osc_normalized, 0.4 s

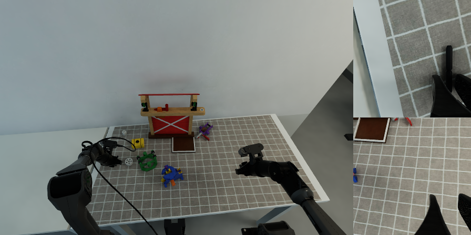R 243 -271 167, 52 8 -85, 17 -99 1, 26. L 378 356 13, 26 -7 -96, -26 -97 0, 22. Camera -101 43 889, 67 -4 -75, -6 -100 0

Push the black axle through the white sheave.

[0.000, 0.000, 0.000, 0.000, 0.000, 0.000, 0.50, 0.000, 0.000, 0.004, 0.005, -0.002, 0.001, 1.00]
